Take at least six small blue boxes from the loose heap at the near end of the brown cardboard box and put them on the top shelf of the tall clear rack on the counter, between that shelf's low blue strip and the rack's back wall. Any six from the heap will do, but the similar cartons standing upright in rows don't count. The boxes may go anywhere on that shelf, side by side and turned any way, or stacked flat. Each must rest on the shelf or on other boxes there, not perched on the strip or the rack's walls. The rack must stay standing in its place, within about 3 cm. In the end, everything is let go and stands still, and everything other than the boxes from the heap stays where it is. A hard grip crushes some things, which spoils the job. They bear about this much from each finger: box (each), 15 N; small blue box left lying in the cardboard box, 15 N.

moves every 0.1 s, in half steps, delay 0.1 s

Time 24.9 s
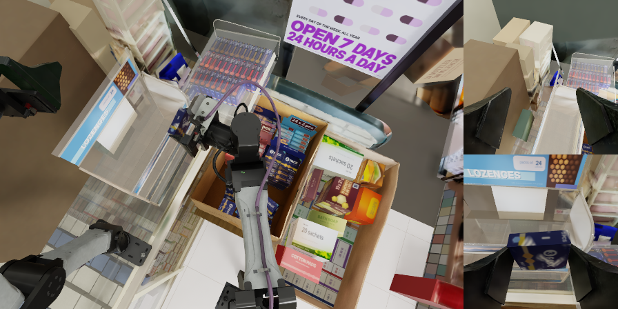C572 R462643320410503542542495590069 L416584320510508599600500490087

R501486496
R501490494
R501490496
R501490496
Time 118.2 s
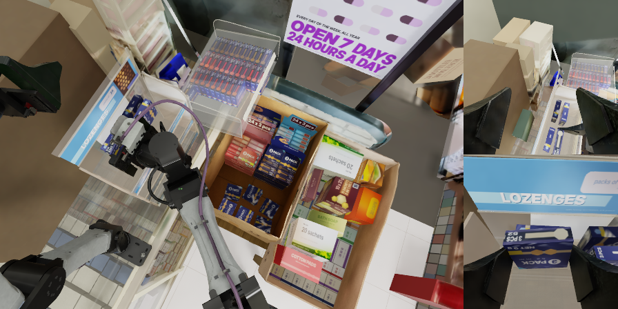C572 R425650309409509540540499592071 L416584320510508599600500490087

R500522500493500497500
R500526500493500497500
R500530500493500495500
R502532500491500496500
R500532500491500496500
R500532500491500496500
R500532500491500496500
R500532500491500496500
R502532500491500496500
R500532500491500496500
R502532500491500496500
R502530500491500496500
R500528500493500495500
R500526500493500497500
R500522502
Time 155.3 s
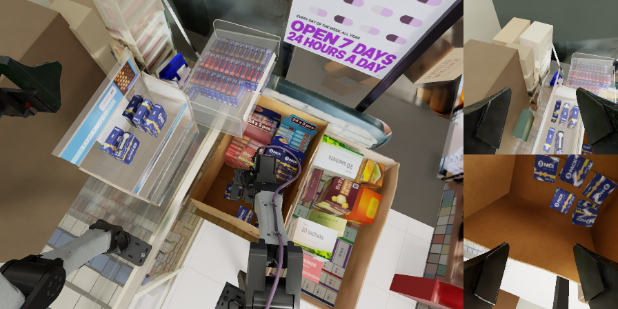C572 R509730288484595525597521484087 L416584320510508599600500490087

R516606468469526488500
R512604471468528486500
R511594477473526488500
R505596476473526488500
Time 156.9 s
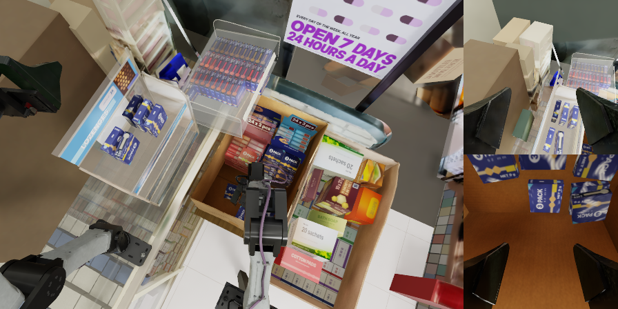C572 R511766282497600501589503455087 L416584320510508599600500490087

R498542470489500498500
R498542470489500498500
R499540467489500498500
R499534467489500498500
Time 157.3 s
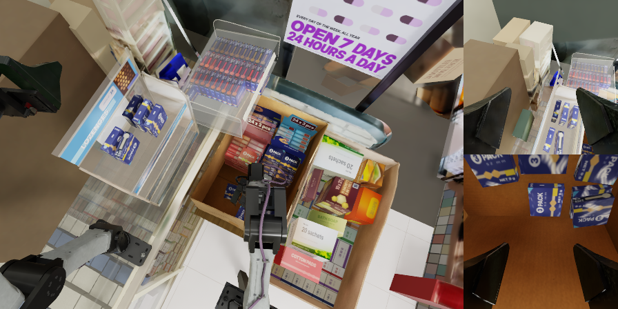C572 R511769283497600501589503455087 L416584320510508599600500490087

R499530467489500498500
R498526470489500498500
R499526467487500499500
R499526466487500499500
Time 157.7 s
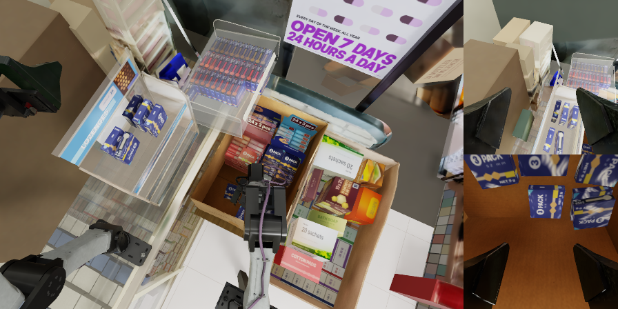C572 R511769283497600502589503455087 L416584320510508599600500490087

R499526466487500497500
R499522466487500499500
R499514476491500498500
R499504484
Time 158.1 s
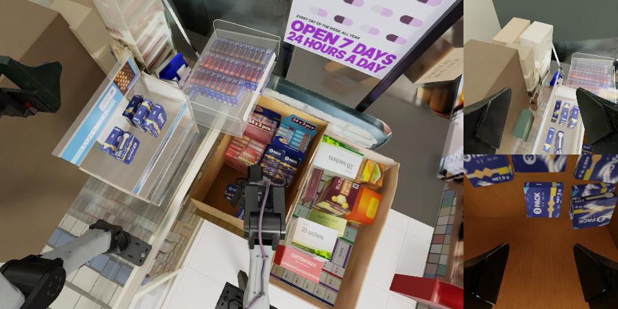C572 R511773280498600498589501455087 L416584320510508599600500490087

R499500488
R500500490
R500500490
R500500490
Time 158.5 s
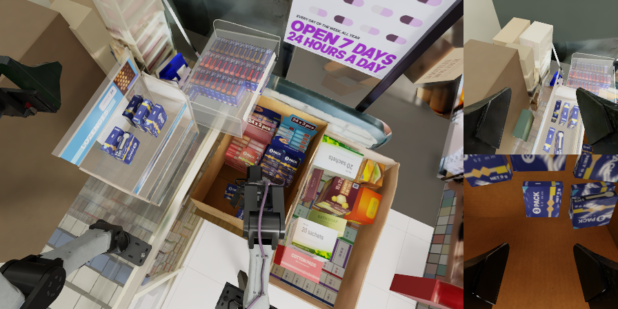C572 R511773280498600498589500455087 L416584320510508599600500490087

R500500490
R500500490
R500500492
R501500494
R499500496
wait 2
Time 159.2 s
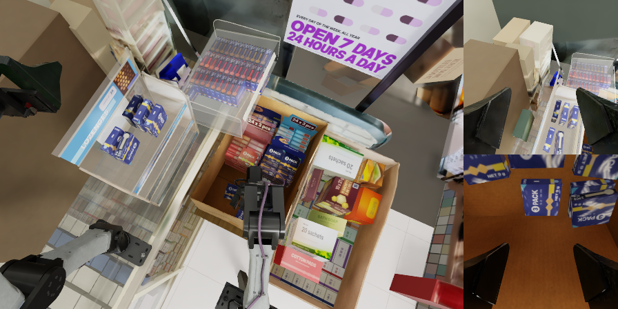C572 R511773279498600497589500455087 L416584320510508599600500490087

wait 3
R498516500
R496534501
R494550501
R493556514
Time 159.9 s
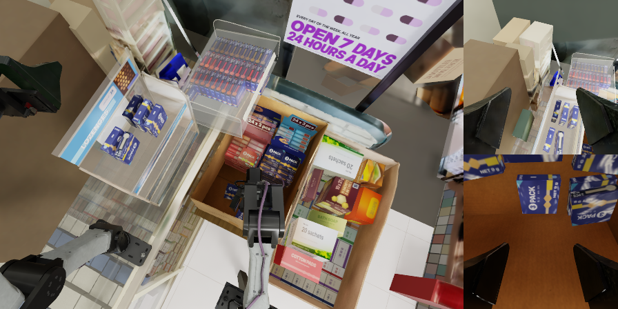C572 R510775276498600493589498455087 L416584320510508599600500490087

R496556528510498500500
R497554535512498499500
R501554531512500499500
R500550527510500500500
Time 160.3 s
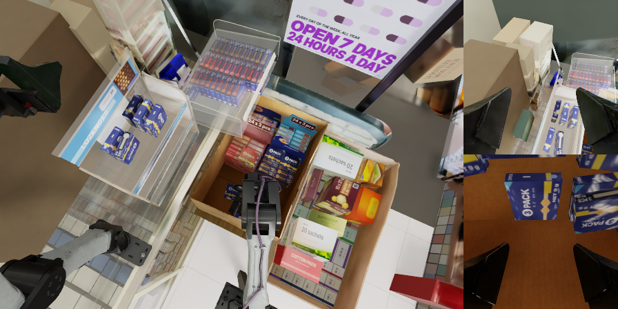C572 R510784272498599489589497455087 L416584320510508599600500490087

R502538526510500500500
R502532536514500499500
R503526542516498501500
R504524546516498501500
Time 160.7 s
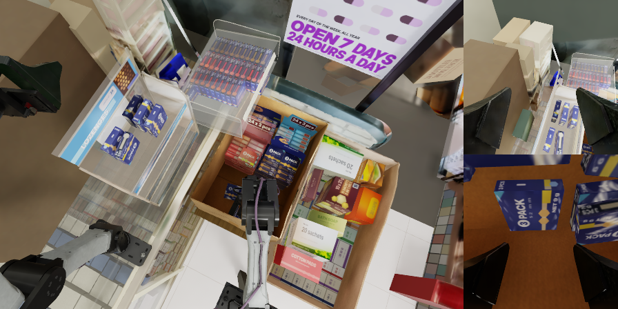C572 R509790271498599487589496456087 L416584320510508599600500490087

R503520542516498501500
R503518542515498501500
R504516544515498501500
R505516544515498501500
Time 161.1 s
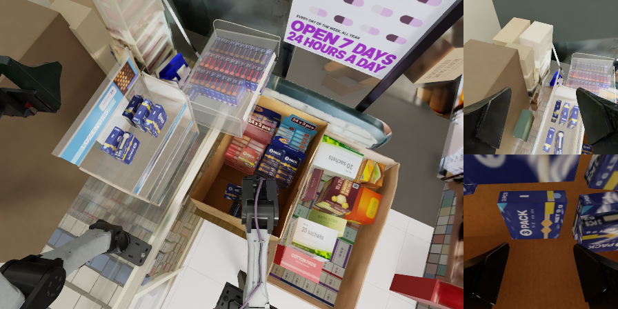C572 R510793273498599489589497455087 L416584320510508599600500490087

R505510542515500501500
R505506542515500501500
R505504540514498499500
R504504538514498499500
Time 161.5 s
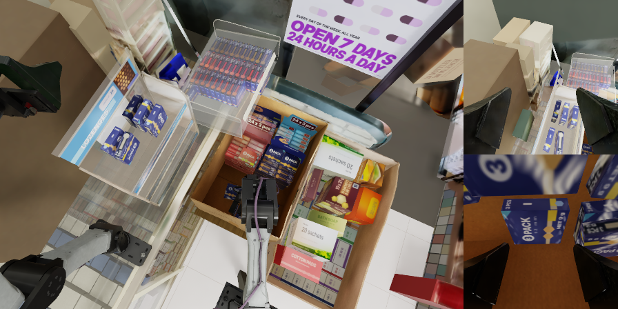C572 R510794274498600491589497455087 L416584320510508599600500490087

R505506534514498499500
R505504534512498499500
R505504532512498499500
R504504530512498499500
